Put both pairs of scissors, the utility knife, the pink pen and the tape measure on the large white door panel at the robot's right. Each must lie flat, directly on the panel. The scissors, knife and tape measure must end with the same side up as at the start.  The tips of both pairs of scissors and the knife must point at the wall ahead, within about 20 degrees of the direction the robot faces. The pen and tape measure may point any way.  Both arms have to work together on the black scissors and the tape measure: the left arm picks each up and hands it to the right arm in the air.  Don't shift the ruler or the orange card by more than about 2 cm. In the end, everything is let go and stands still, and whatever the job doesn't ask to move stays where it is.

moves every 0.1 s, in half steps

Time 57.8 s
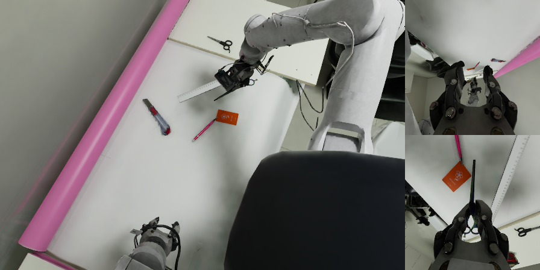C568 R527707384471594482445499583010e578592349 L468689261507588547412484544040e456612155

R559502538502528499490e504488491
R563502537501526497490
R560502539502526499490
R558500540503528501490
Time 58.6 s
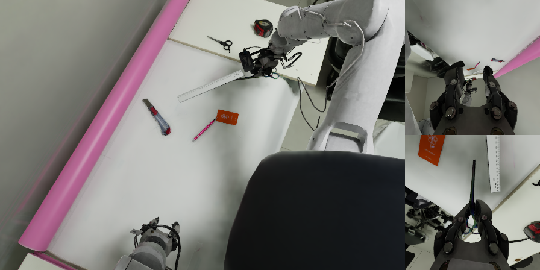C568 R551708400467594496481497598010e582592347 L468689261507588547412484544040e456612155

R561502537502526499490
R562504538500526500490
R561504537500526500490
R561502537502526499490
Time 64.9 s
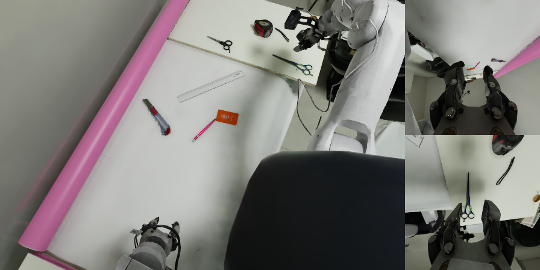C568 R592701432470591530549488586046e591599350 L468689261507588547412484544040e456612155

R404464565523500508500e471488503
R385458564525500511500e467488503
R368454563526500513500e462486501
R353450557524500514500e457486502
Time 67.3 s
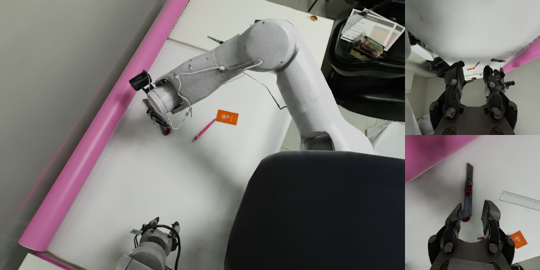C568 R455711366472589536578499563046e534605346 L468689261507588547412484544040e456612155

R497514455493500495500e490510499
R499508482e496504500
R501504495
hold
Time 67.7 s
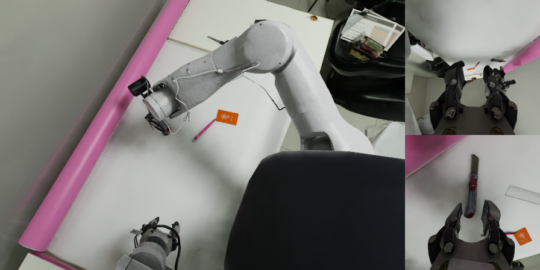C568 R455712362473590534578499563046e533606345 L468689261507588547412484544040e456612155

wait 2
R494522501
R489542504498502501500
R492532502
R495528503
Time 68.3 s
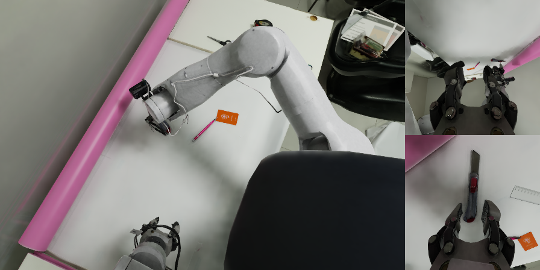C568 R454718363474591533578500562046e530610345 L468689261507588547412484544040e456612155

R489528504e477512488
R491532505e476512486
R497518506
R499516505
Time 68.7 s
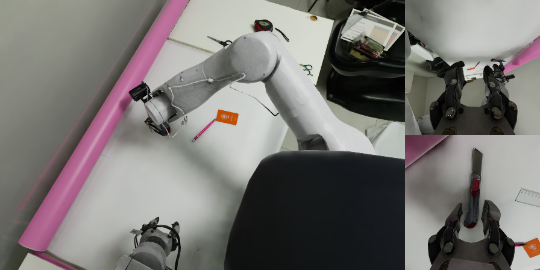C568 R452722363474591533578500562046e527612344 L468689261507588547412484544040e456612155

R496516505
R496516505
R497514502
R497512502
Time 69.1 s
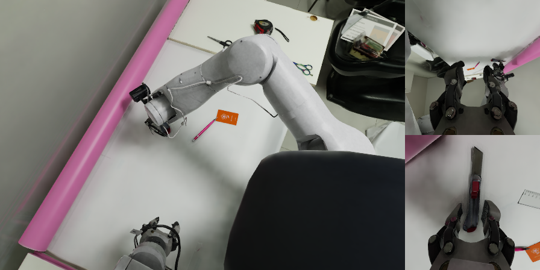C568 R452725364474591533579500562046e526614344 L468689261507588547412484544040e456612155

R497512502
R495512503
R495510503
R497504502
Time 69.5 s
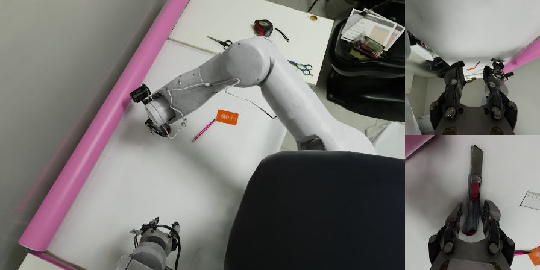C568 R452727364474591533579500562046e525615343 L468689261507588547412484544040e456612155

hold
hold
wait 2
R497500499500500500460
R497500499500500500460
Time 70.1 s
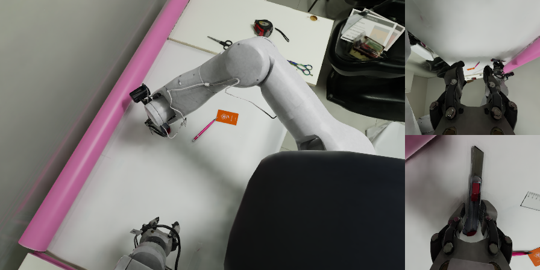C568 R451727364474591533579500562031e525615343 L468689261507588547412484544040e456612155

R499502498500500500468
R500502500500500500471
R500500500500500500471
R502500499500500500471
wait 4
R503476501
R505452504
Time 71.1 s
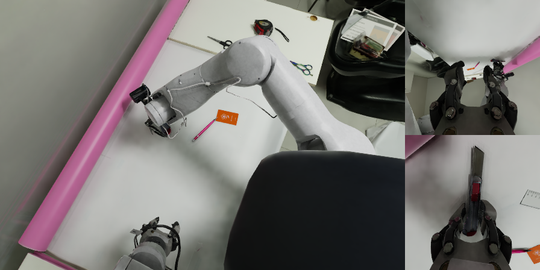C568 R452725364474591533578500562029e527613344 L468689261507588547412484544040e456612155

R519426521500498500490
R537418532500494500490
R549418541501494502490
R554424541501494502490
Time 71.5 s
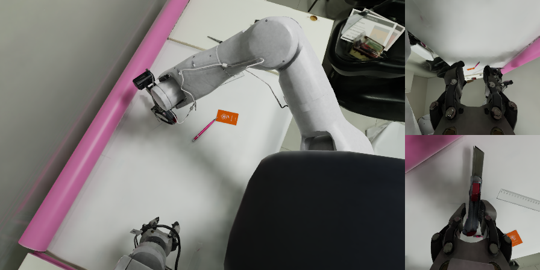C568 R460710369473591531575500566029e536603346 L468689261507588547412484544040e456612155

R532454528
R509482511
hold
hold
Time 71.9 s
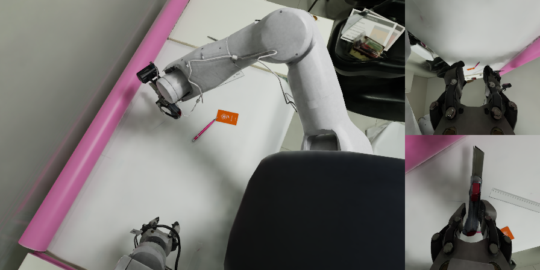C568 R463706371472591531575500566029e542599347 L468689261507588547412484544040e456612155

R499498503
R499498503
hold
R513498511503498501490
R527500519502496499490
R545502529500494500490
R553500536500494500490
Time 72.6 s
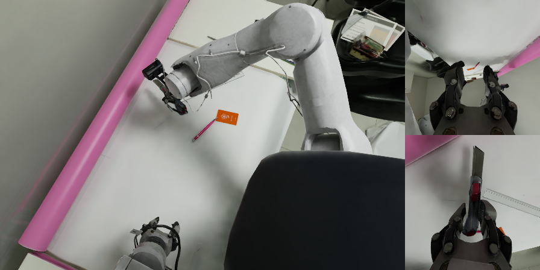C568 R469706376471590531572500569029e547598348 L468689261507588547412484544040e456612155

R562502538499494498490
R559500538500492500490
R559500538502494499490
R559500538502494499490
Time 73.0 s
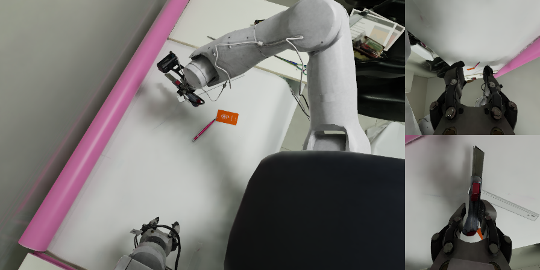C568 R481707384469590530568499573029e557597351 L468689261507588547412484544040e456612155

R558500536500494500490
R561502537500494500490
R559500538500494500490
R560500539499494498490
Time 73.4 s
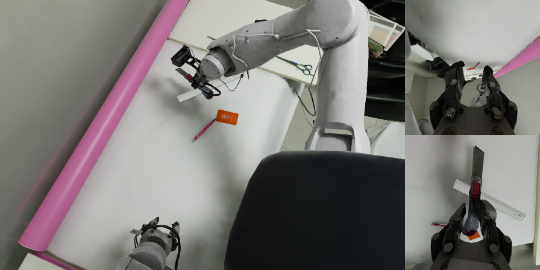C568 R493707391468591528563499577029e566596351 L468689261507588547412484544040e456612155

R560500539502494499490
R559500542502494499490
R557500539500494500490
R559498542502494499490
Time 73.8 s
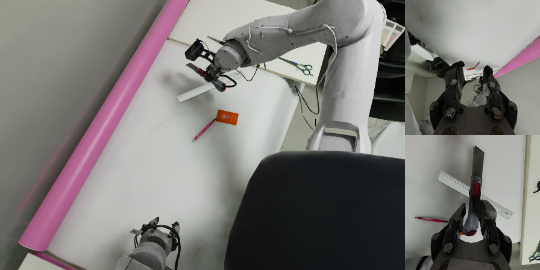C568 R504707399467591526559498581029e573595351 L468689261507588547412484544040e456612155

R559498542502494499490
R559500542502494499490
R559500542503494501490
R557500543503494501490
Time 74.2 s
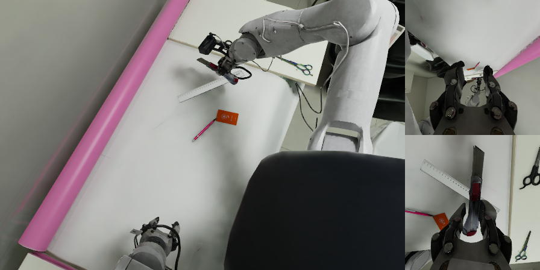C568 R516708406465590524553498585029e577595351 L468689261507588547412484544040e456612155

R558500545502494499490
R558498545502494499490
R560498544502494499490
R559500542503494501490
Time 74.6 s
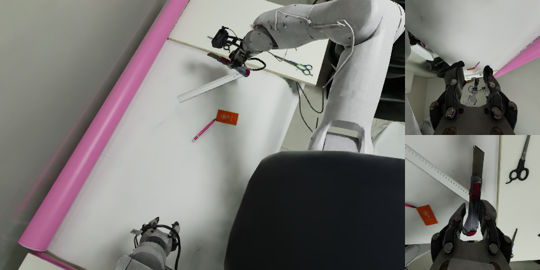C568 R528708414464591523548497588029e580596351 L468689261507588547412484544040e456612155

R559500542503496501490
R559500542502494499490
R558500545502494499490
R560500544502494499490
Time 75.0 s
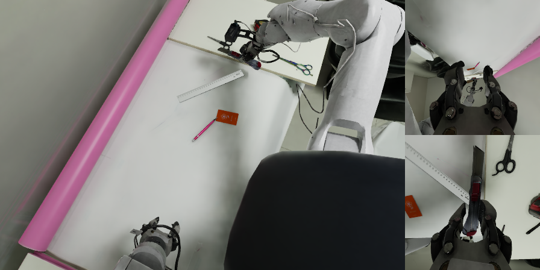C568 R540708422463590521543497590029e583599352 L468689261507588547412484544040e456612155

R559504542502494499490
R559506542502494499490
R559512542502494499490
R561518541503494498490
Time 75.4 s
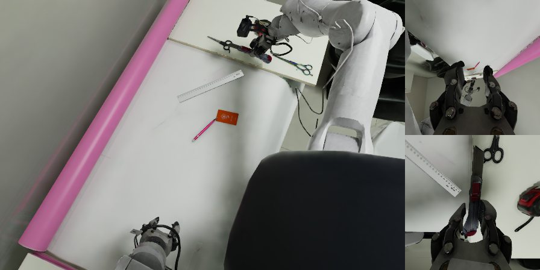C568 R551710430462590519538496592029e585605354 L468689261507588547412484544040e456612155

R537512525
R527518519
R525524520501496502490
R529528518
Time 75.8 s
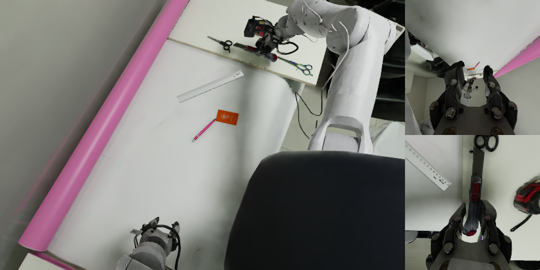C568 R558714433462590519536496593029e587611356 L468689261507588547412484544040e456612155

R514514513
R502514508
R500518504
R504522502e513522502
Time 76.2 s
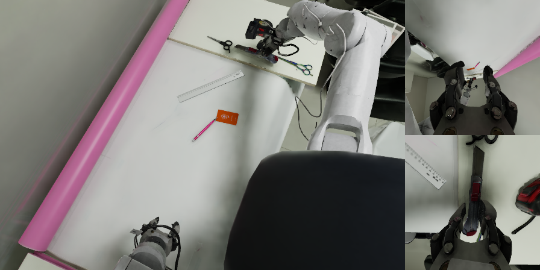C568 R559718434462590519535496593029e588615357 L468689261507588547412484544040e456612155

R502516503e513520502
R496510505
R497506506
R500508504
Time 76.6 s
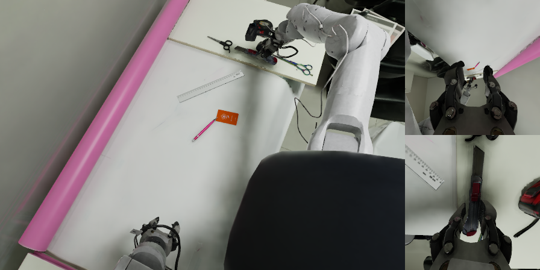C568 R559720435461590519536496593029e590618358 L468689261507588547412484544040e456612155

R502510503
R502510503
R502506503
R502502503
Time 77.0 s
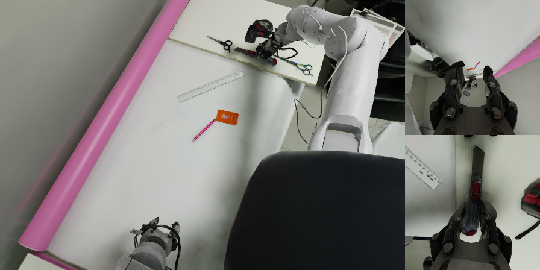C568 R559722435461590519536496593029e590620358 L468689261507588547412484544040e456612155

hold
hold
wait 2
R501500502501498497522
R501500502500498500522
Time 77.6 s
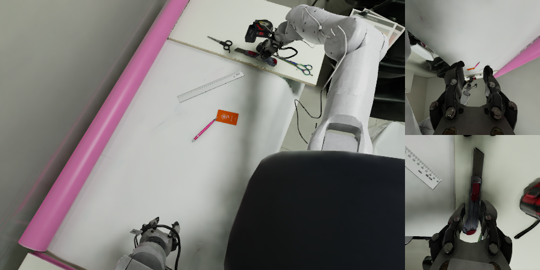C568 R559722435462590519535495594039e590620358 L468689261507588547412484544040e456612155

R498500501500500500518
hold
hold
hold
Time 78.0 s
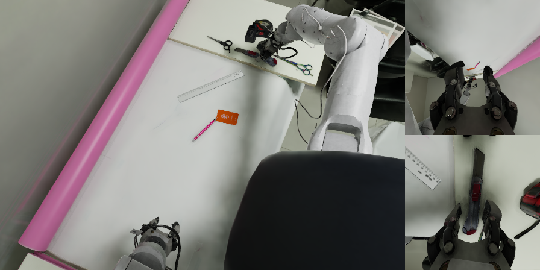C568 R559722435462590519535495593050e590619358 L468689261507588547412484544040e456612155

hold
R502480499
R503462498
R514442496
R524434490
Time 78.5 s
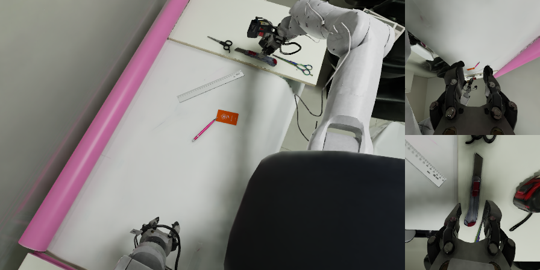C568 R561714434462590519535495594050e589613356 L468689261507588547412484544040e456612155

R533430490
R537432488
R523460491
R506488499
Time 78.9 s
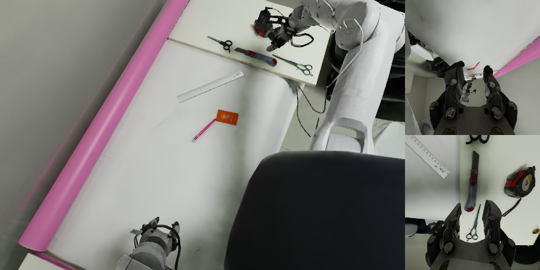C568 R567703433462591519535495594050e589604353 L468689261507588547412484544040e456612155

hold
hold
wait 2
R492504493498498501500e500500500
R467514475496492500500e497500502
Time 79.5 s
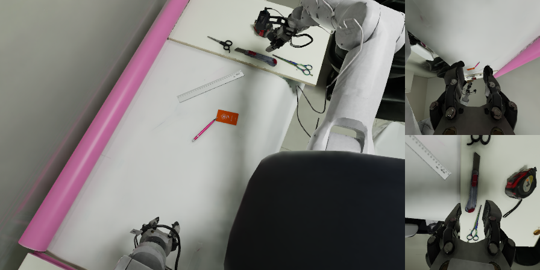C568 R565704431462591518534496594050e588604353 L468689261507588547412484544040e456612155

R435530448492482498500e490500503
R405540423488470495500e484500505
R382544400485462495500e478502506
R365542379485456495500e474502508
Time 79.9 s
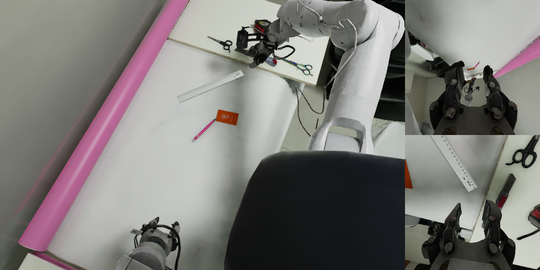C568 R545712415463593502512503599050e585604354 L468689261507588547412484544040e456612155

R360538359488448495500e472500507
R361528347491442496500e471500505
R371518337494438497500e471502505
R380506336499438498500e472502504
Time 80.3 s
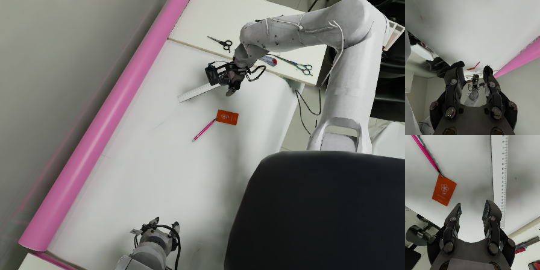C568 R517717384470594483471508595050e580604355 L468689261507588547412484544040e456612155

R396496341503440501500e472502504
R412488352505442504500e474502503
R432486371506448506500e479502503
R449486393506458506500e480502502
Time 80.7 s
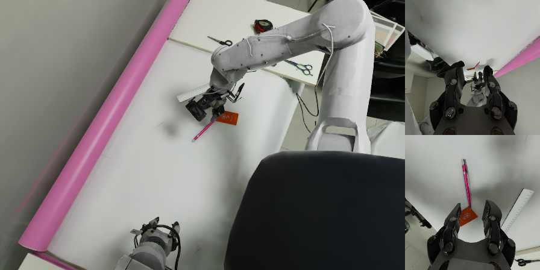C568 R500715356475594476437503577050e575605356 L468689261507588547412484544040e456612155

R466488421505470504500e485502502
R480494454504482502500e491502501
R493498481503492501500e496500500
R500502496
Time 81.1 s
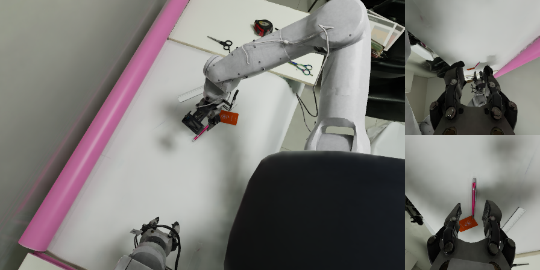C568 R497713348476594475428500570050e574605356 L468689261507588547412484544040e456612155

hold
hold
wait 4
R504524507500502500480
R507542512500502500480
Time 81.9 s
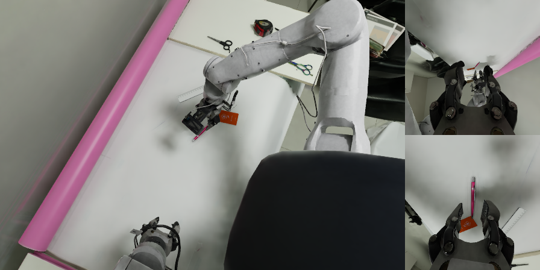C568 R497716349476594476428499570038e573606357 L468689261507588547412484544040e456612155

R508540509500502500488
R507532508
R506528506
R506526506
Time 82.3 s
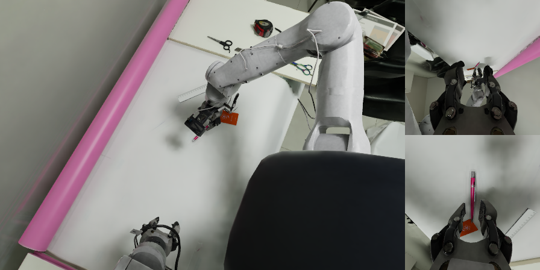C568 R498723350476594477429499570031e572610358 L468689261507588547412484544040e456612155

R503522505
R502518503
R504514502
R503510501
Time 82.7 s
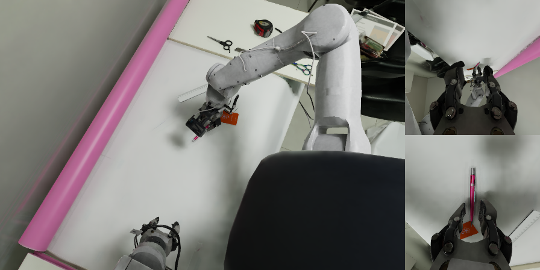C568 R499726351476594477429499570031e571612359 L468689261507588547412484544040e456612155

R501508502
R501508502
R501506502
R501506502
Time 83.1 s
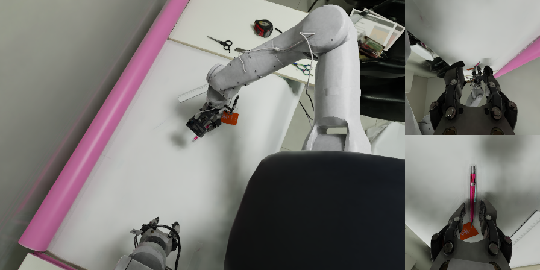C568 R499727351476594476429499570031e571612359 L468689261507588547412484544040e456612155

R501506502
R501506502
hold
hold
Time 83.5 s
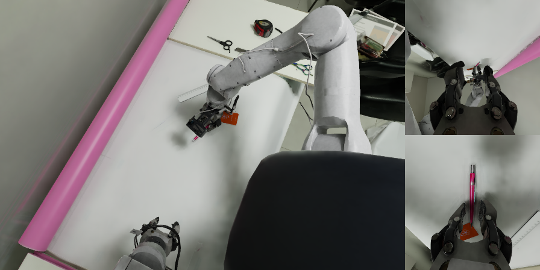C568 R499728352476594476429499570031e570613359 L468689261507588547412484544040e456612155

hold
hold
R500502500498502501469
R500502500498502501469
R502500499499500498483
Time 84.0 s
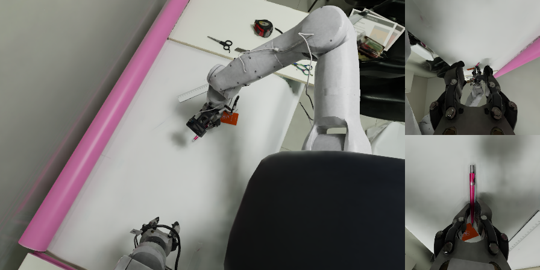C568 R499728352475594476429499571009e571613359 L468689261507588547412484544040e456612155

R500500500499500498491
R500500500500500500491
R500500500500500500491
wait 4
R503476501
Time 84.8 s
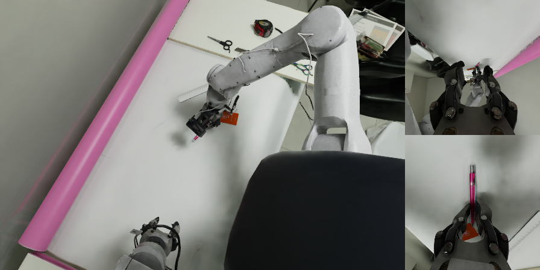C568 R500728352476594476429500570009e572612359 L468689261507588547412484544040e456612155

R504452502
R515428519501508502491
R531418533502516503491
R537420543502520503491
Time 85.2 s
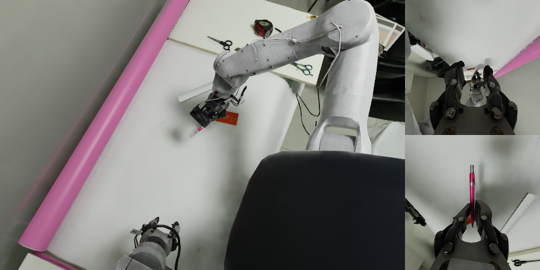C568 R505714356475594478435500576009e581606356 L468689261507588547412484544040e456612155

R541426548504520502491
R525456532504512502491
R506484510
hold
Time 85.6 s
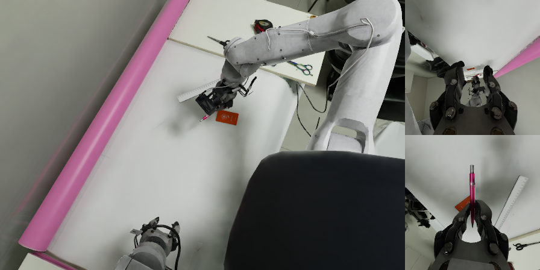C568 R509707361472594481440498580009e587600352 L468689261507588547412484544040e456612155

hold
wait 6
R513500511502506499491
R525500523502512499491
R538498538502518499491
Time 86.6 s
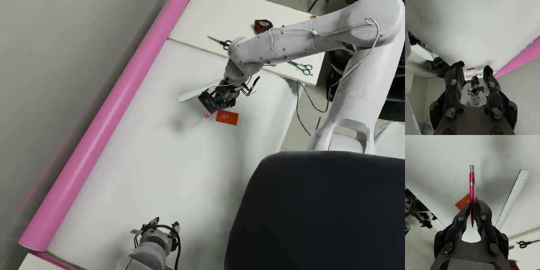C568 R513707364472594483444499583009e588599351 L468689261507588547412484544040e456612155

R547498549503522501491
R551498556504522500491
R552498553504522500491
R550498554503524501491
